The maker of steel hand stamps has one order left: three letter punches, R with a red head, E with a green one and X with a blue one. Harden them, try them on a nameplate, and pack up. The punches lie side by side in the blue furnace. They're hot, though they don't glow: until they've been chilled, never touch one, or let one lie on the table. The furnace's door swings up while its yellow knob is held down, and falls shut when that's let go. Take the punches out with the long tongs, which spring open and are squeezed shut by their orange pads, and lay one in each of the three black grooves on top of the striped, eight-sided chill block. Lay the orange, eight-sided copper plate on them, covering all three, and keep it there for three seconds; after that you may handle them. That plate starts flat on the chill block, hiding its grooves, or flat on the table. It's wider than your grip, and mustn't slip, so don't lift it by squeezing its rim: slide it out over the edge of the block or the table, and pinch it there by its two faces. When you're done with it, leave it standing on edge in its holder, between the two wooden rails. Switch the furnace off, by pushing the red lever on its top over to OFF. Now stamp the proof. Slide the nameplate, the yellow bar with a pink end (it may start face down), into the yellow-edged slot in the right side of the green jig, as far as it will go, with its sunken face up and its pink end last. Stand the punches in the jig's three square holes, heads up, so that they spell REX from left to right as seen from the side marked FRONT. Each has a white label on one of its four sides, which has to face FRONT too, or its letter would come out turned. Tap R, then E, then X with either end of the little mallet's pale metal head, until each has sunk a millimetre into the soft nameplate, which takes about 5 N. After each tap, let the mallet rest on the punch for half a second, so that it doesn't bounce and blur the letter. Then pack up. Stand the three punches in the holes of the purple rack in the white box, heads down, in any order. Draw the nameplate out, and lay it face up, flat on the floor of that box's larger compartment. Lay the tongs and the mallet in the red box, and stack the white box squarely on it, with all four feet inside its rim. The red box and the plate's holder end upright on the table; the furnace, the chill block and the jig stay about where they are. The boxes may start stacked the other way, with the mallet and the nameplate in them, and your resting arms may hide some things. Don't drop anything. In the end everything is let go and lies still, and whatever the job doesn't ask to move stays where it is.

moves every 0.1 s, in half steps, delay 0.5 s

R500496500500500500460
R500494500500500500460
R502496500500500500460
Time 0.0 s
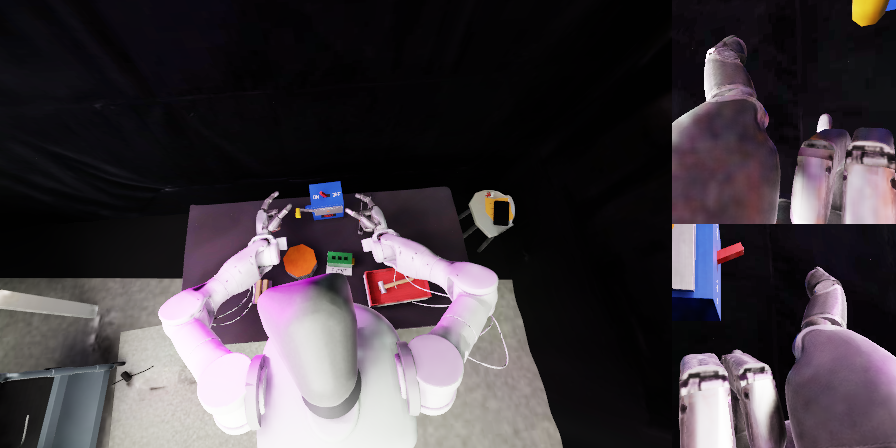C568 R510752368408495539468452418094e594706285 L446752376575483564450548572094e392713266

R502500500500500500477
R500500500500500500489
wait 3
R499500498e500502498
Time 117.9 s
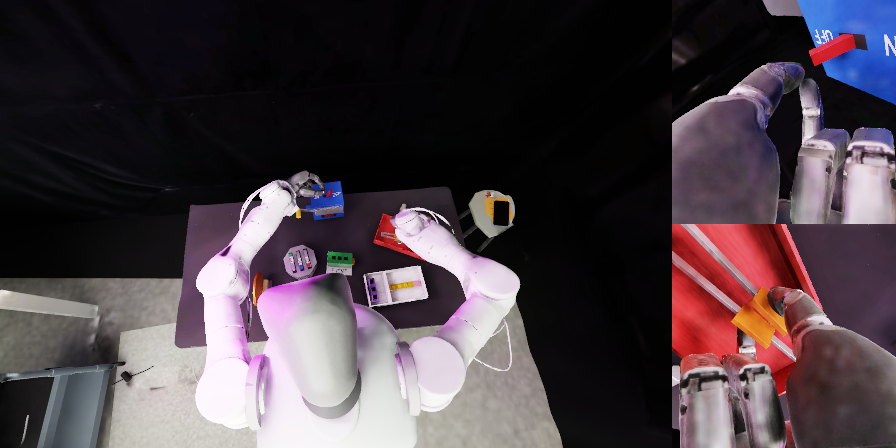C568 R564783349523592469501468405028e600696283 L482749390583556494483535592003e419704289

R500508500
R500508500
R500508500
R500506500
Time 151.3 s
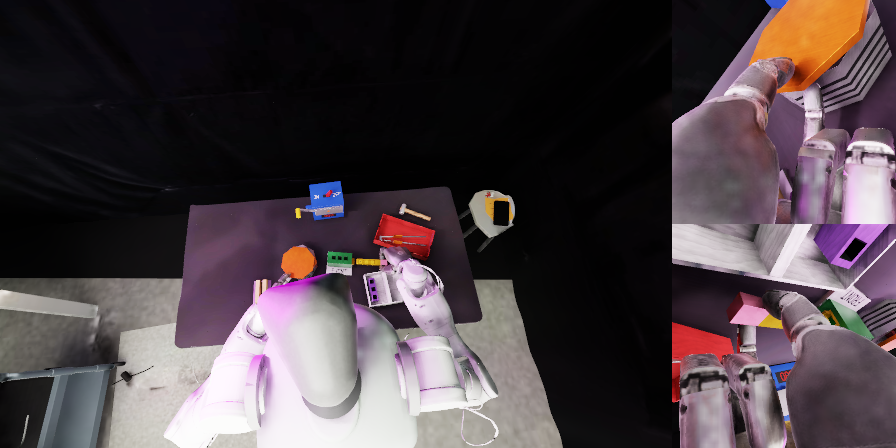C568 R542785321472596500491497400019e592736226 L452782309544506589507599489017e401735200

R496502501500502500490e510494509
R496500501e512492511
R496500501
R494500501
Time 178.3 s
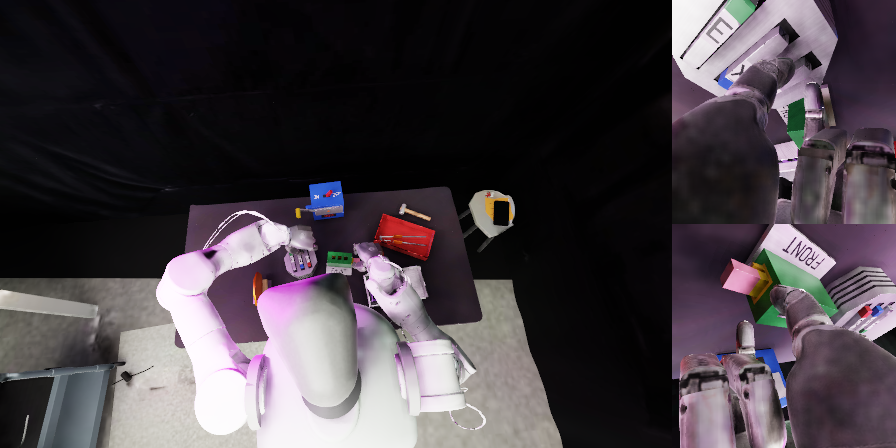C568 R516777323473596501488498401032e582743237 L469777338499600496592503538017e403682285

L498502500500500502484e509490506
L497502497500500502484
L498500500500500500493
L498500500500500500493
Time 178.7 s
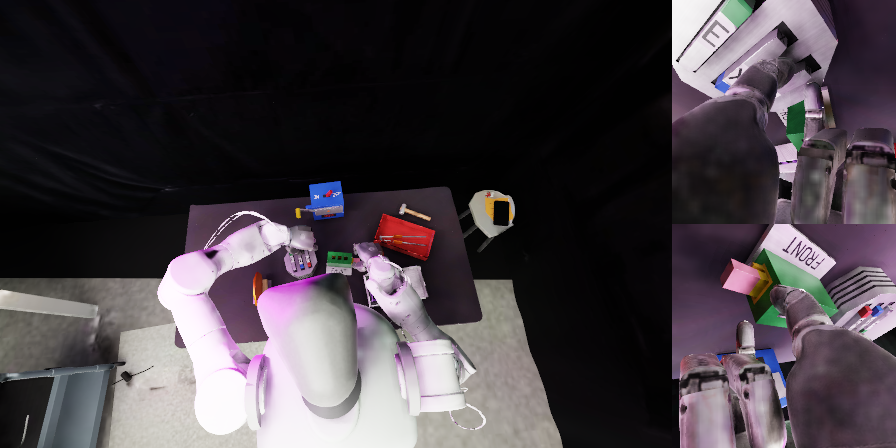C568 R516777323473596501488498401032e582743237 L469778338499600496592503538017e404682286

L498500500500500500493
hold
hold
hold
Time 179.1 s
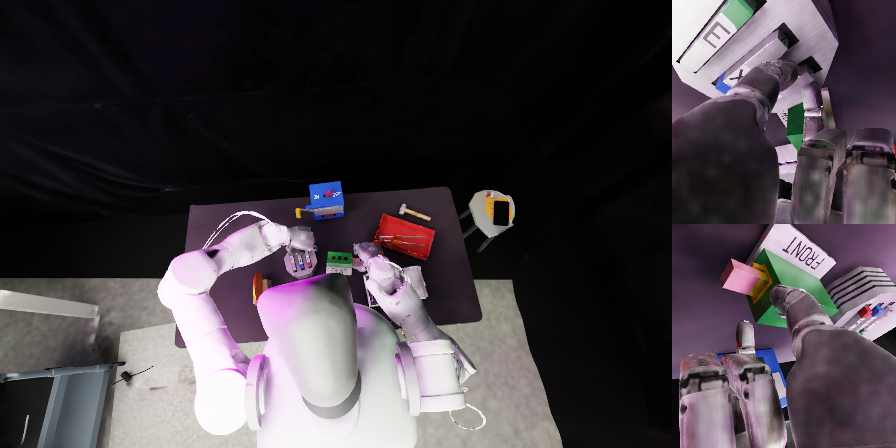C568 R516777323473596501488498401032e582743237 L469779338498600496592503538010e405681286

L500476500
L500450500
L500464502
L500490500
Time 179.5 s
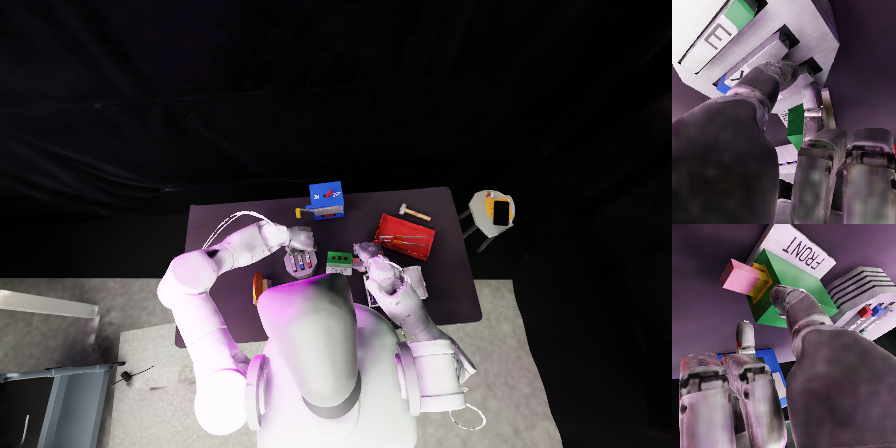C568 R516777323473596501488498401032e582743237 L468779338499600496592503538010e404681286

hold
hold
hold
hold
L513500499499498494493e500508500
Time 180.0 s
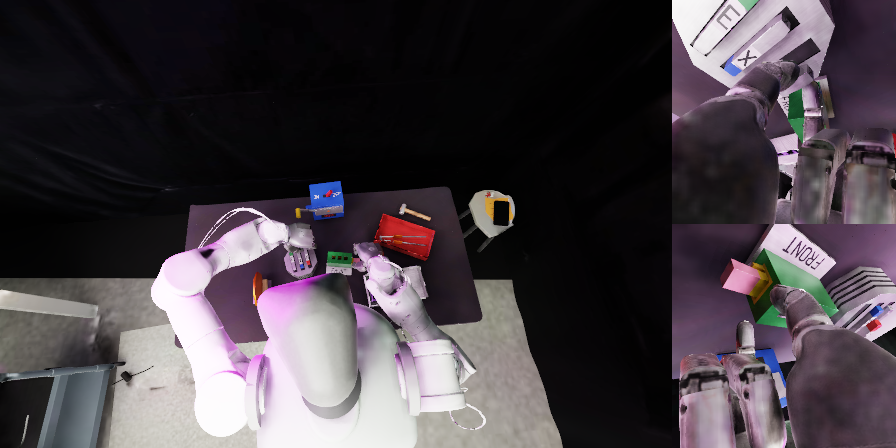C568 R516777323473596501488498401032e582743237 L468772338498600496592503538010e403677285

L547500493499490479493e493526496
L587496490498476458493e484550490
L607482490495462441493e476570482
L603464498492450430493e470582470
L579450515487438427493e467588457
L540444532482428428493e467586447
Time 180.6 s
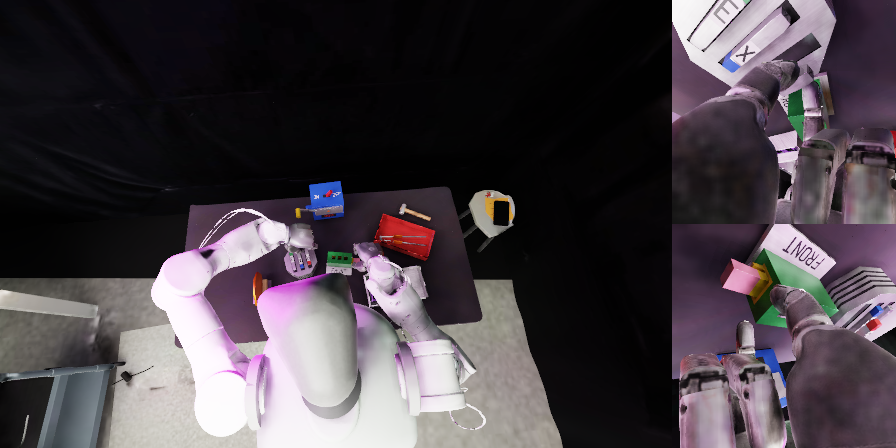C568 R516777323473596501488498401032e582743237 L471772337503600496592499540010e402680284

L494446544479422433493e467578439
L454458547475422441493e469568433
L431476541475428451493e472554436
L421490531476440461493e478540444
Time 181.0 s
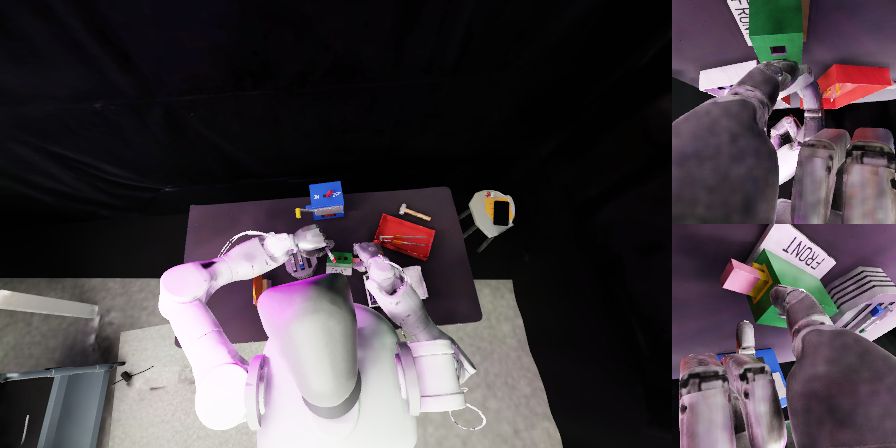C568 R516777323473596501488498401032e582743237 L490766338547588500566465567010e397694279

L429498520480454473493e484526455
L454502512490472483493e490514473
L485500503497490493493e498506491
L498500500
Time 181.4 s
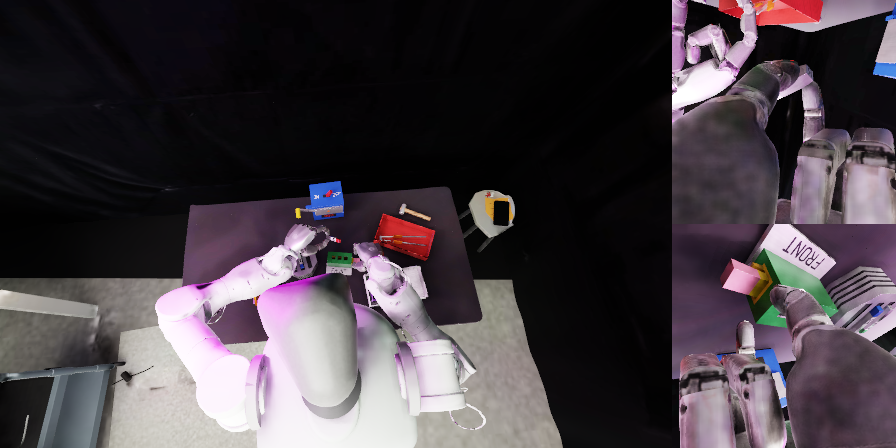C568 R516777323473596501488498401032e582743237 L485756347576560525500462592010e391709267

hold
hold
hold
R480468522510492511500e513492524
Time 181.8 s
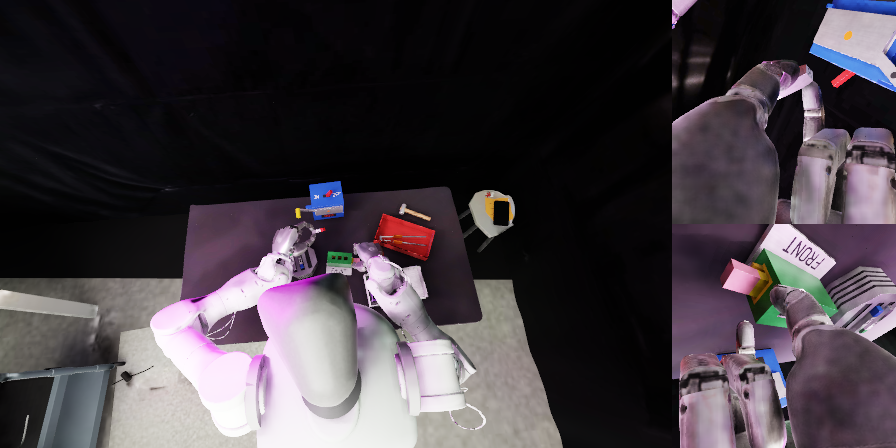C568 R516777323473596501488498401032e582743237 L472756350577550540468475591010e388714259

R439394557528472527500e540470573
R420338569541458536500e558446604
R445364549532464528500e549448581
R481440520514484511500e521474534
R497490503
hold
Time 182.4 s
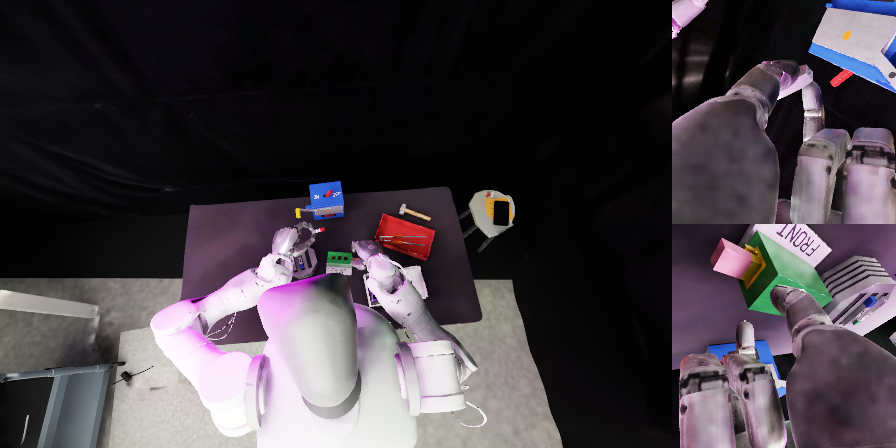C568 R512771327466594505494503400032e584742240 L472756350577550541468475591010e388715259

hold
hold
hold
R489496504501498502500e498498510
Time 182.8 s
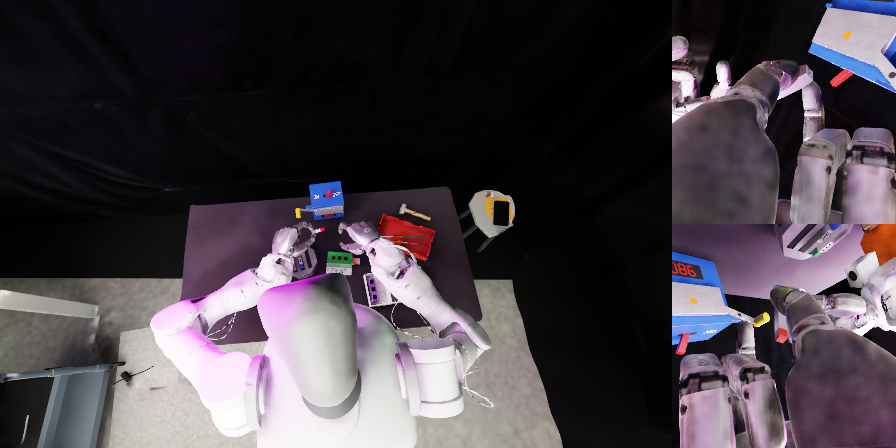C568 R504751335450586513511521403032e591734254 L472756350577550541468475591010e388715259

R464484514502488509500e496490534
R441472523505480514500e494478560
R437464530509478514500e494470568
R450466529509480513500e496468561
R469476519506488508500e497476540
R488490507501496502500e498490516
hold
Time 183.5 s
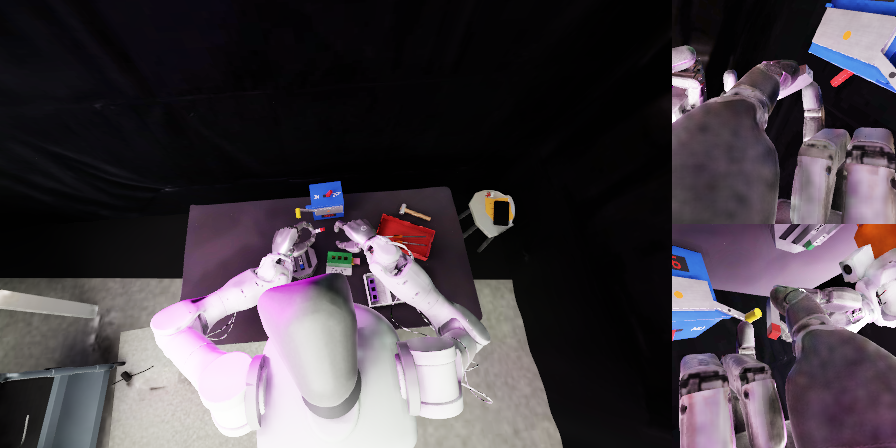C568 R498749337445583511516523404032e591733258 L472756350577550541468475591010e388715259

hold
hold
hold
R496504501
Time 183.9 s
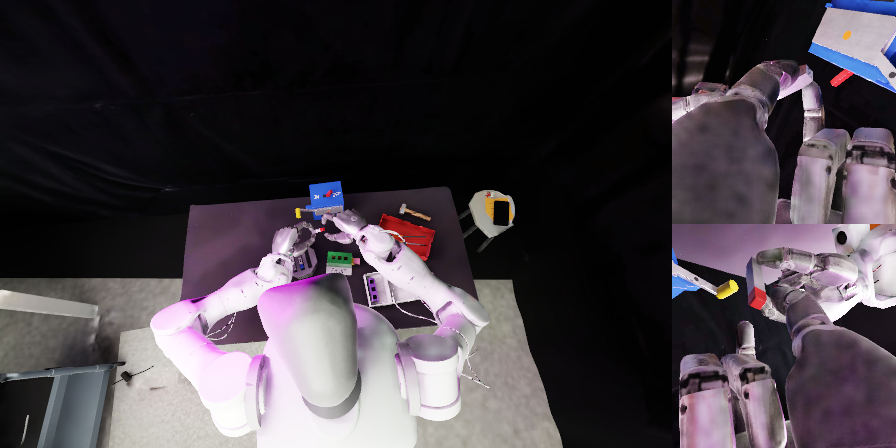C568 R490744342438578508524529407032e590728269 L472756350577550541468475591010e388715259

R493508503500502502500
R492508500
R494508501500502502500
R493508503501504502500
R496506501
R496506499
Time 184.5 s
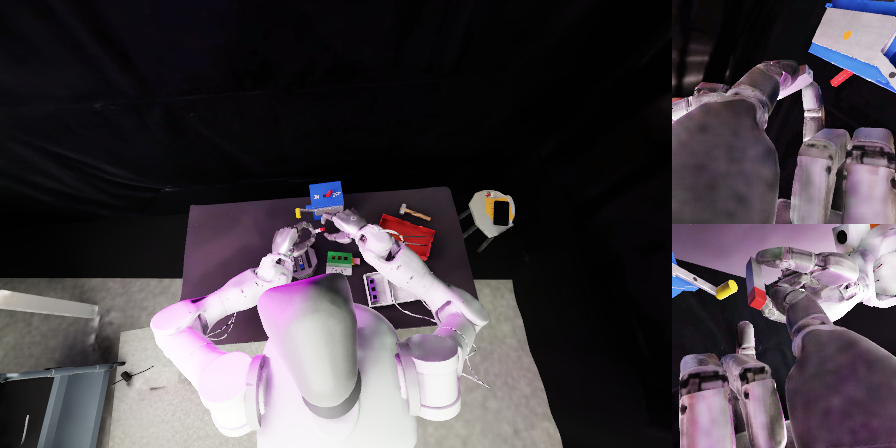C568 R489744342438578508524529407032e590728269 L472756350577550541468475591010e388715259

R496506501
R496506501
R496504501
R496504501
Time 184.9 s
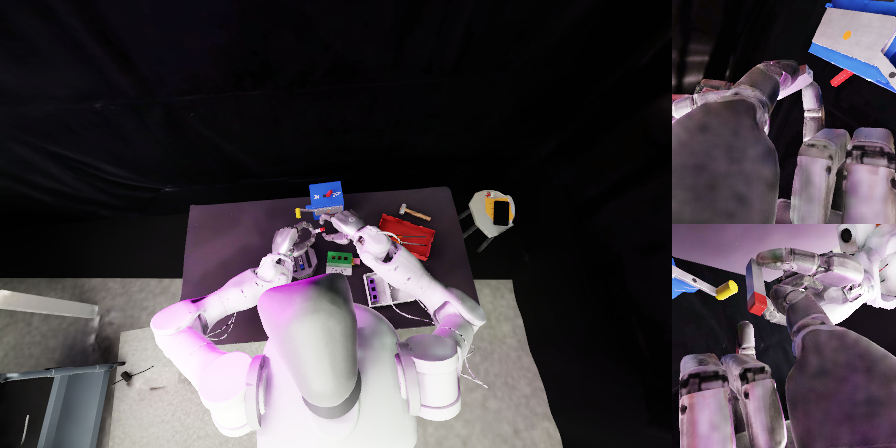C568 R488746342437577509522529407032e588729269 L472756350577550541468475591010e388715259

R498504501
R497506503
R495506503
R494504501
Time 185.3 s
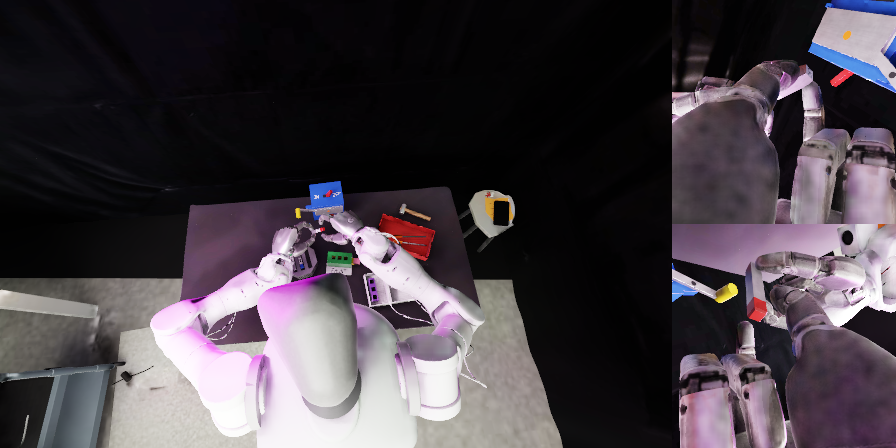C568 R487747342437577510522529407032e588730269 L472756350577550541468475591010e388715259

R496504501
R496504501
hold
R500500500500500502467
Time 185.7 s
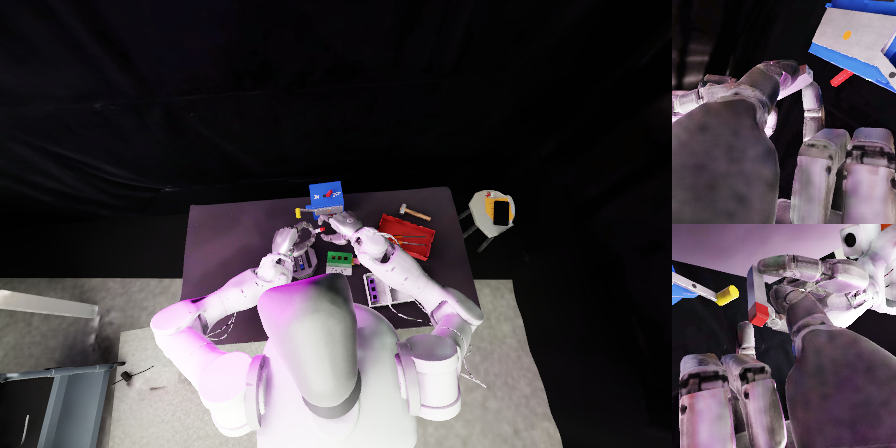C568 R486748343437577510522529407032e587730269 L472756350577550541468475591010e388715259

R500500500500500502467
R500502500500500500493
R500502500500500500493
R500500500500500500493
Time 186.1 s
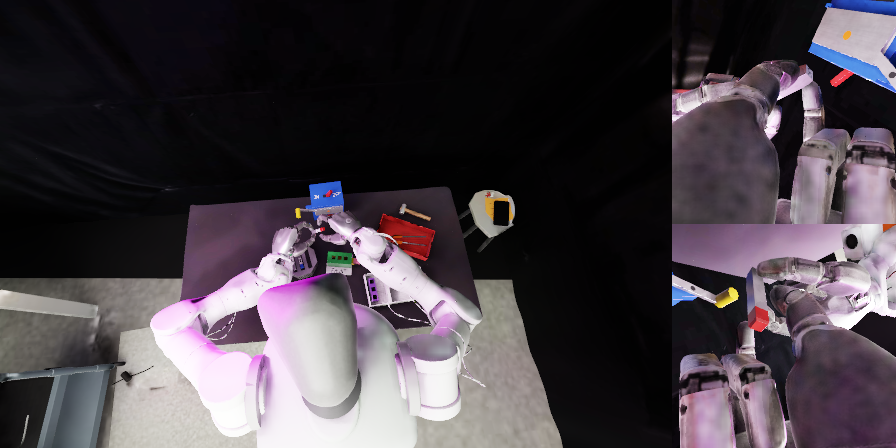C568 R485749343437577510522529407032e586730270 L472756350577550541468475591010e388715259

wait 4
L500500502500500500520
L500500502500500500520
L500500500500500500514
hold
hold
hold
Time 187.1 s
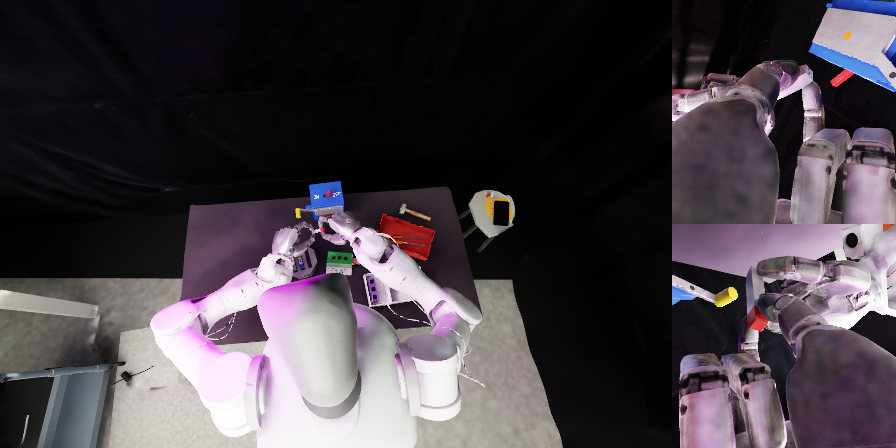C568 R485749343437577510522530407010e586730269 L472756350577550541468475591010e388715259

hold
hold
hold
hold
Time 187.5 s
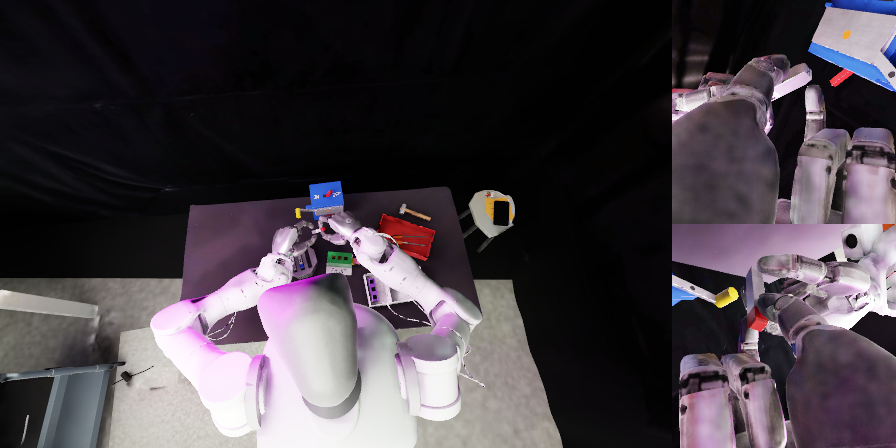C568 R485749343437577510522529407010e586730269 L472756350577550541468475591025e387714258

hold
L478464487
L455430475
L464454485
L488488497
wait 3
L476490521e496498493
L432464554e488494481
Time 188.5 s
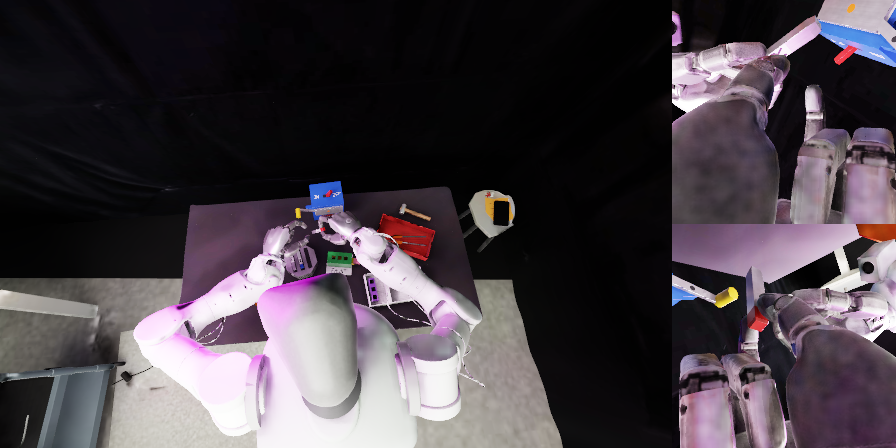C568 R485749343437577510522529407010e586730269 L466747347577549541468475591025e382709253

L421456557e487492478
L457476527e493496488
L491496504
hold
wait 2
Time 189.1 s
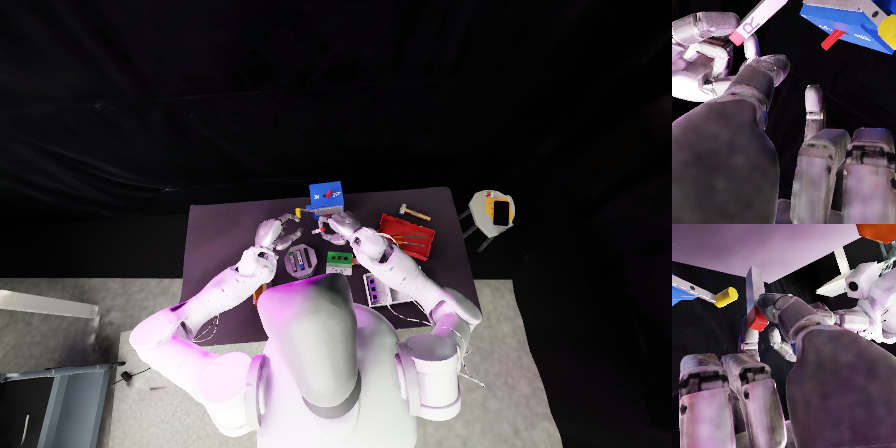C568 R485749343437577510522529407010e586730269 L458743354577550540468475591025e381708252

R493500496502494499493e499496506
R475496484508482494493e499486520
R457494471515466487493e499470539
R450498457521452480493e497456555
R457510449523444473493e500442562
R476524445524440467493e499428564
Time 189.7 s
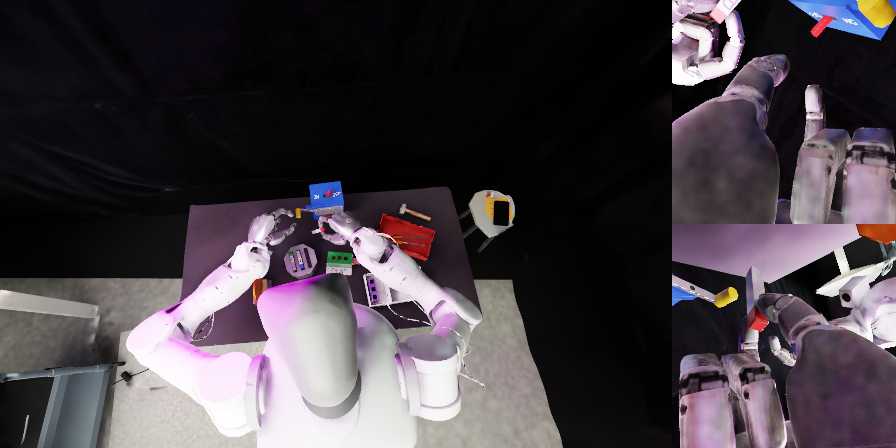C568 R485749343437577509523530407010e586730270 L455741356577550541468475591025e380708250

R503536451524438460493e500420560
R534546463521442456493e502414554
R561548477517448453493e502414544
R579542494513458454493e503418531
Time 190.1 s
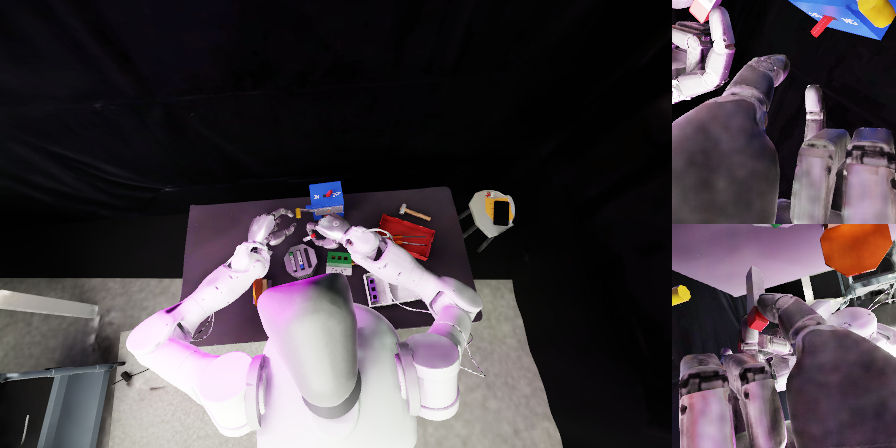C568 R477749336444583501551536422010e586723279 L455741356577550541468475591025e380708250

R583530505510468459493e503430521
R572520509505478468493e503446513
R546510507503488480493e503468507
R519502505502496492493e501488502
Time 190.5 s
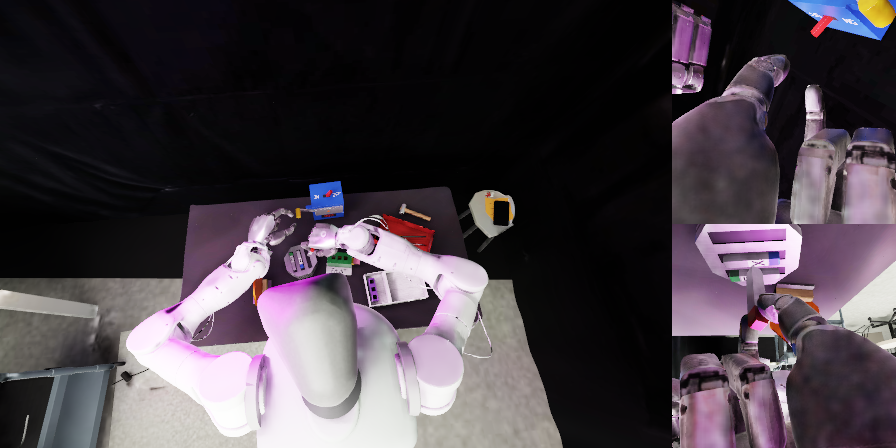C568 R480757327472596496588524459010e586707290 L455741356577550541468475591025e380708250

R505500503
hold
hold
hold
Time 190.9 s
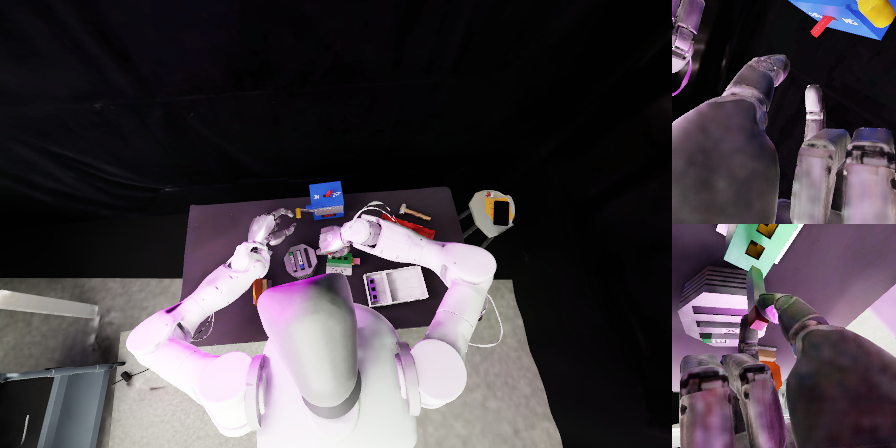C568 R496762328499600498598501481010e586693295 L455741356577550541468475591025e380708250

R501504502500498500493
R501506502500496502493
R502506500500496502493
R502508500498496500493e492482508
R502508500498496500493e489476510
R501504504500496502493
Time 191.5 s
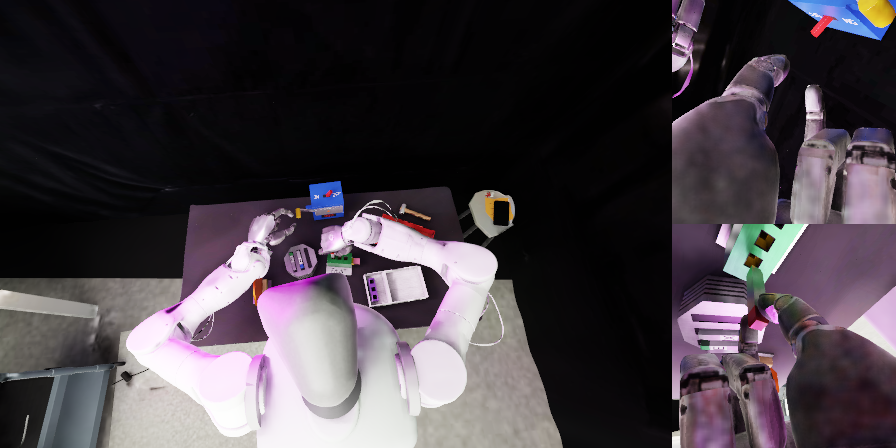C568 R497762329501600499598499482010e586692295 L455741356577550541468475591025e380708250

R501506502
R500506500
R500506500
R500506500e492482506
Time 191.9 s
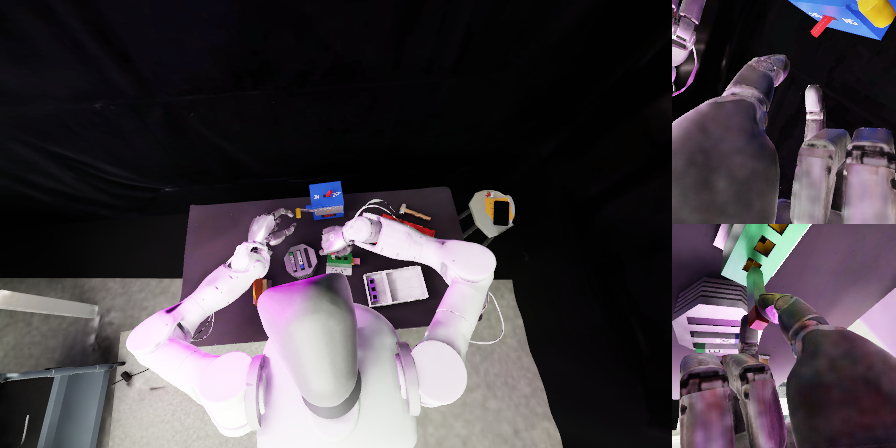C568 R498764329501600497599499485010e585691296 L455741356577550541468475591025e380708250

R500506500e490478508
R500504502
R500506500
R500506500
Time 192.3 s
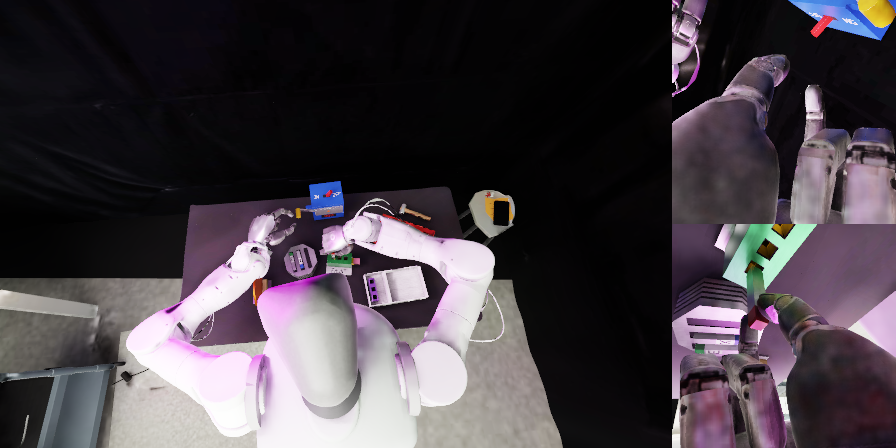C568 R498765329500600497599500486010e585690296 L455741356577550541468475591025e380708250

R500508502
R500508502e490486506
R498506500e490482508
hold
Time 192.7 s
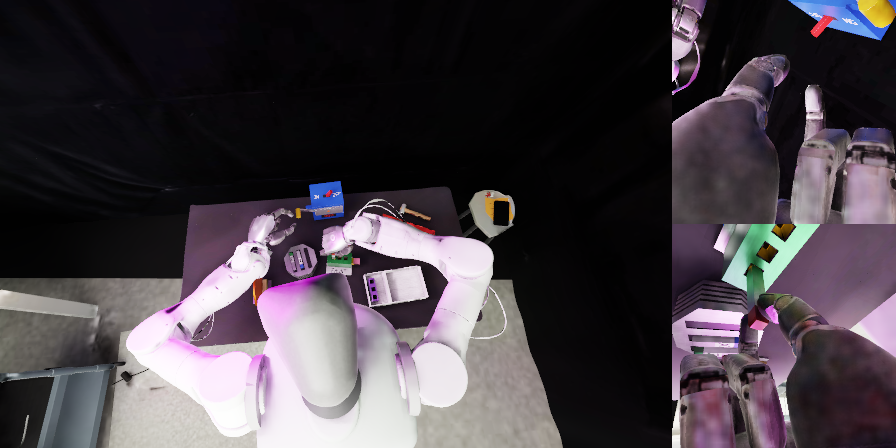C568 R498766329500600497599500486010e584687297 L455741356577550541468475591025e380708250

R500504500
R500506500
R500508500
R500508502e490488506
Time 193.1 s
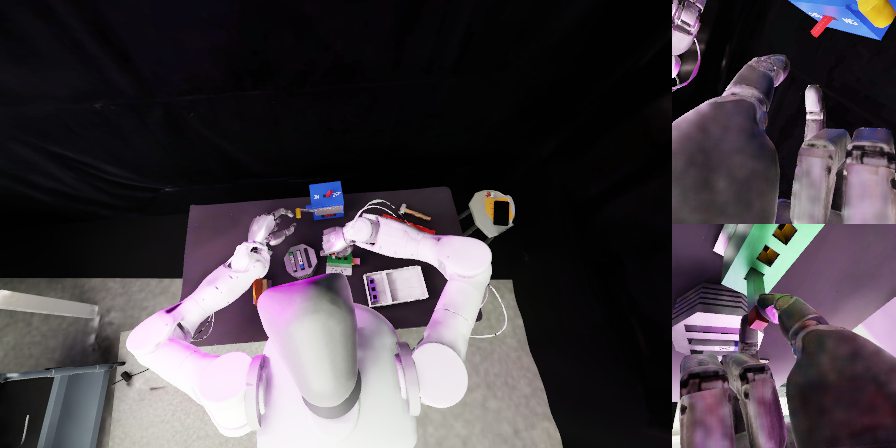C568 R498767329500600497599500486010e583686298 L455741356577550541468475591025e380708250

R500508502e490486506
hold
R500504500
R500506500
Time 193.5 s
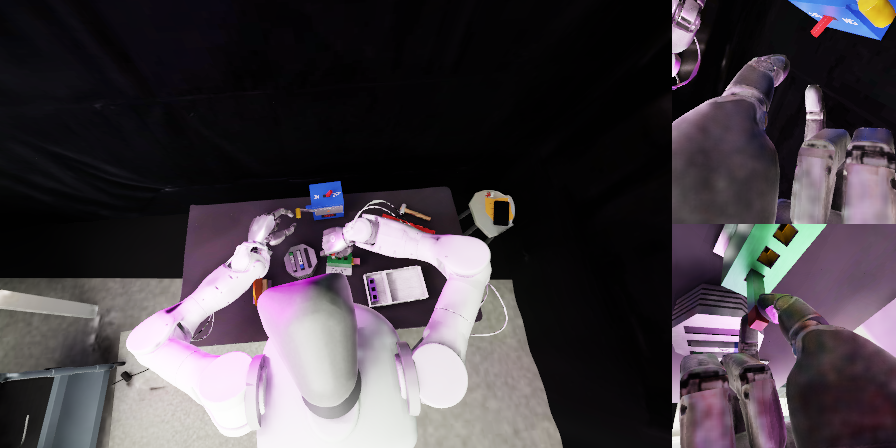C568 R498768329500600497599500486010e582686298 L455741356577550541468475591025e380708250

R500506500
R500506500e490490506
R500508502e488488505
R500504502
